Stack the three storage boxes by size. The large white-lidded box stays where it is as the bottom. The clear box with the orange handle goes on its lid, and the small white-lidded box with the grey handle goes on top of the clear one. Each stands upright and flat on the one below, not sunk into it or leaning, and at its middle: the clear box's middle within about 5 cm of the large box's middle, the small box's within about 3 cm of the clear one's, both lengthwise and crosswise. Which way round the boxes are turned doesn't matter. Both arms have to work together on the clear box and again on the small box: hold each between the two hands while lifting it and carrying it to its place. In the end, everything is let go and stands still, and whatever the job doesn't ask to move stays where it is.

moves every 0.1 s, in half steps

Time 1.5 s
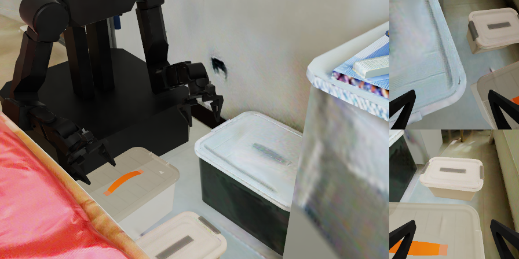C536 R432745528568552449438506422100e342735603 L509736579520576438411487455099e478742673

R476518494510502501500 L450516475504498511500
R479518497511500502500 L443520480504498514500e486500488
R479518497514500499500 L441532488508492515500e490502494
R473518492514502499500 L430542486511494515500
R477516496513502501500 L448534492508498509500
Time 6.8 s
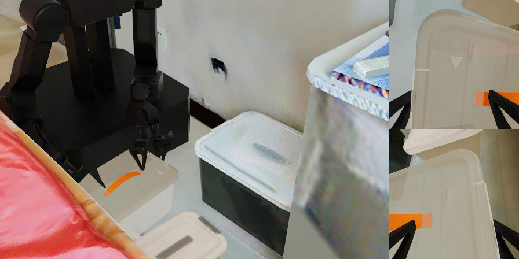C536 R422774530569566470435537433100e339734604 L465774571509588453444465425099e465743665

R539490534501494496500 L462498480500506503500
R541488536501492493500 L466494484499506504500
R540486533502492491500 L465482485498506506500
R540482533501492493500 L465474485498506506500
R542476531501492493500 L466462484496508505500
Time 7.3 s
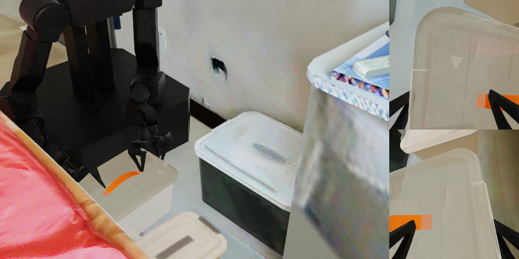C536 R422774531567568469434535434100e339734605 L464775572509589456443468424100e467742663

R542470531501492490500 L469456481496508505500e519490472
R543454527499492489500 L476440473492506503500e530486465
R541442526499492492500 L479420466487508502500
R544420517498494490500 L479400460485510502500
R549406511496494489500 L479390457485510502500
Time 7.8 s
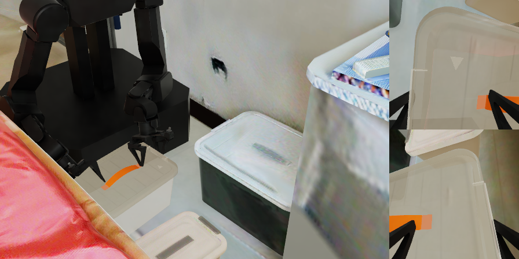C536 R422767532566570471433536436100e339734605 L465768572509591459444471423100e474740659

R548426513495494488500 L479412460485510502500
R549446514492492485500 L474438466485508502500
R547468520495490488500 L463466481489508506500
R544474523498490490500 L461472484492508506500
R541474523498490490500 L458472484492508506500
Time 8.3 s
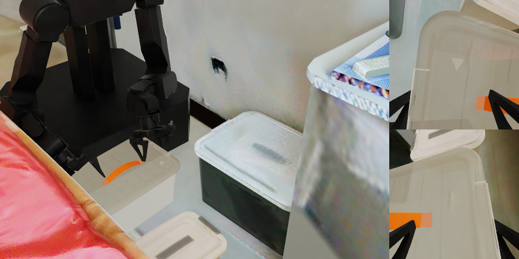C536 R422762531566568469433536435100e339734605 L467762569511589456443469424100e477738656

R542474521498490490500 L458472484493508508500
R542474521496492489500 L458472484492510506500
R542474521496492489500 L459472483492510506500
R542474521498490490500 L459472483492508506500
R543474524498490490500 L461472484491508508500
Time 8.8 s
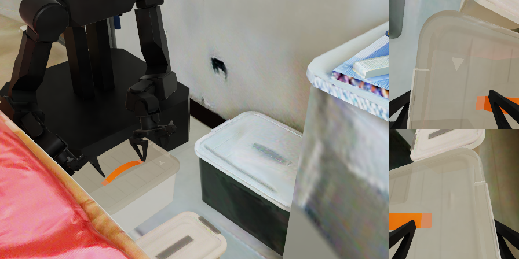C536 R422762531566568469433536435100e339734605 L467762569511589456443469424100e477738656

R542474521498490490500 L461472484491508508500
R542474521496490489500 L458472484492508509500e493498486
R542474521496490489500 L459472486493508508500e493498486
R542474521498492490500 L459468483492510506500
R541476523498492490500 L463464478489510504500
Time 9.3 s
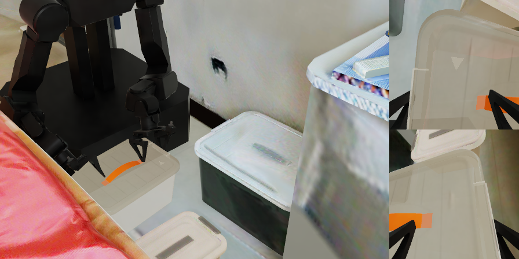C536 R423762531566568469433536435100e339734605 L467763570510590457443470424100e478738656

R542474521498492490500 L463464478489508506500
R542476521498490490500 L463466478489508506500
R542476521498490490500 L462466480489508506500
R542476521498490490500 L462466480491508508500
R542476521498492490500 L462466480491508508500
R542474521498492490500 L462466480491508508500
R548448515496492489500 L470440471489508506500
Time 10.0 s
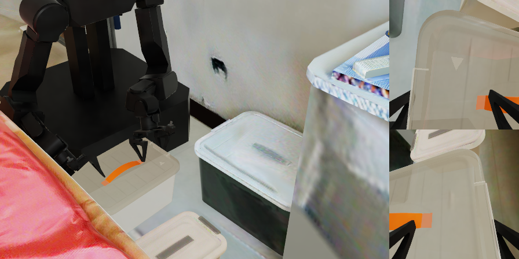C536 R422762531566569470432536436100e340735604 L466763570509590457443470424100e479737655

R554422508495494490500 L479414463488510505500
R568386493492496488500 L496376444480512501500
R575364484489496485500 L506358436476514500500
R580360482489496485500 L511358436477514499500
R580364485489496488500 L510366440479512500500e562430429
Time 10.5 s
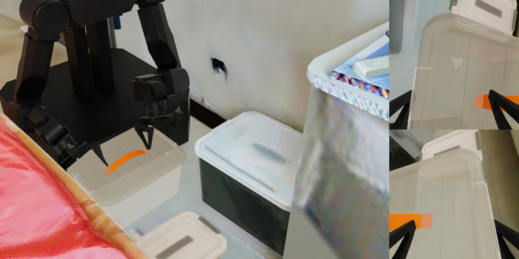C536 R428743524564569466429537440100e347736595 L474742561509587451440465428100e490728644

R587370486489494488500 L516370442480510501500e562428435
R594372490489492488500 L522374448481512497500
R600378492491492489500e570480402 L525380453480508498500
R605380496491490489500e568468395 L528386456482506503500
R612388506488482495500 L535392464482504503500e551434470
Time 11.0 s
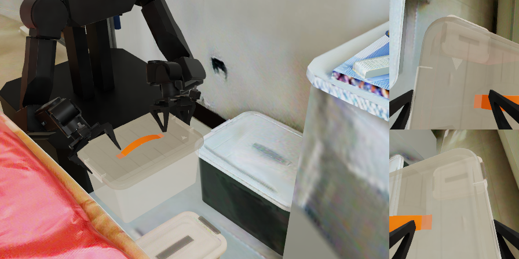C536 R441720515564567462427536442100e361731575 L489719551511581442440459432100e504714636

R618392508491482492500 L538396469480500501500e551432476
R633408518497478492500e588452412 L546404482480498496500
R634418520495478493500e584444414 L539416492482496500500
R622438530494472498500 L527434500485496502500e528468501
R611450534497476495500 L516438500484498500500e527466500
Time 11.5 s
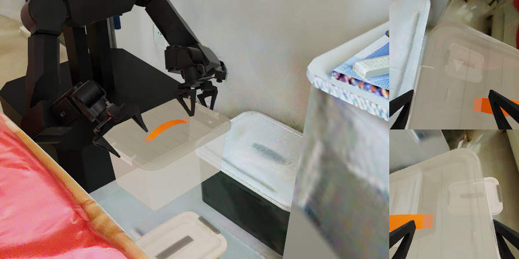C536 R463703511568565465433535435101e376720556 L508705550521575437447454429100e516704637

R607460539500476494500e564460460 L513440503486498495500
R610462544500476494500e561454458 L515448508486498498500
R608458547496474499500 L509452508486498498500
R607460548495474496500 L508452507484498500500
R613466554500472494500 L514456512486496498500
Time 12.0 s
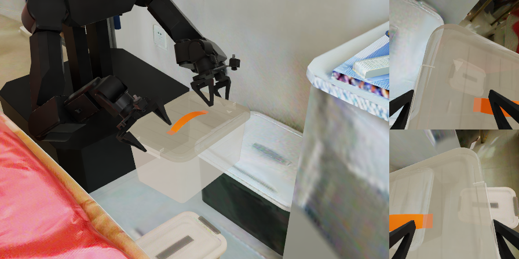C536 R480698512571565472440535428101e387712548 L522699555531570436455452425100e522701642

R614468561500472494500e572462481 L517458515486494498500e515490513
R616468562498474493500e569456479 L517462515487494497500
R609468564495472496500 L511464515487498499500
R609470567495472496500 L512462513486496498500
R614470574500472494500 L517470517487496497500
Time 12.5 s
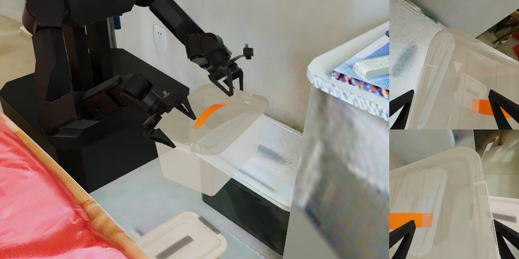C536 R498696515574564480449535421101e398704544 L536695563543565438464449422100e526700648

R615472578500472494500 L517480520489496498500
R613472578498472493500 L513490519490496499500
R611470579498472493500e580464506 L510494519492496501500
R612472582498472493500e580462509 L513498519492496501500
R612470585494472495500 L514496518492496501500
